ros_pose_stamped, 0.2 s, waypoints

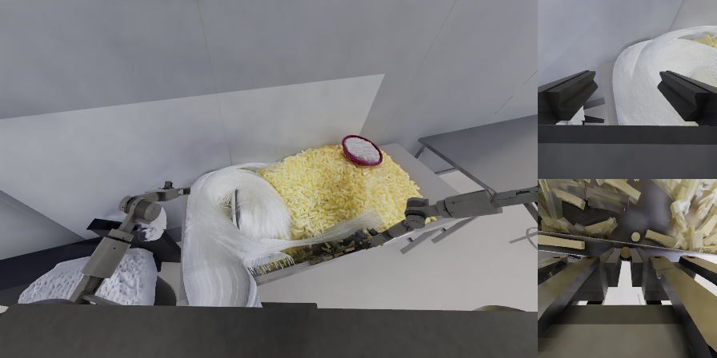R 497 -493 56, 15 7 -99, 41 -91 0, 12. L 698 467 258, 74 -1 -68, 0 -100 1, 74. Base. Camera 109 3 990, 67 1 -74, 1 -100 0
right_pose: {position: {x: 0.4968, y: -0.4934, z: 0.0556}, orientation: {x: -0.974, y: -0.210, z: -0.081, w: 0.018}}
right_gripper: {position: 0.0117}
left_pose: {position: {x: 0.6978, y: 0.4671, z: 0.2576}, orientation: {x: 0.915, y: 0.004, z: 0.403, w: 0.005}}
left_gripper: {position: 0.0742}
base: {forward: 0.0000, left: 0.0000, turn_left: 0.000}

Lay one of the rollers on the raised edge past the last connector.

right_pose: {position: {x: 0.4985, y: -0.4976, z: 0.0543}, orientation: {x: -0.975, y: -0.206, z: -0.080, w: 0.016}}
right_gripper: {position: 0.0000}
left_pose: {position: {x: 0.6977, y: 0.4672, z: 0.2576}, orientation: {x: 0.915, y: 0.004, z: 0.403, w: 0.005}}
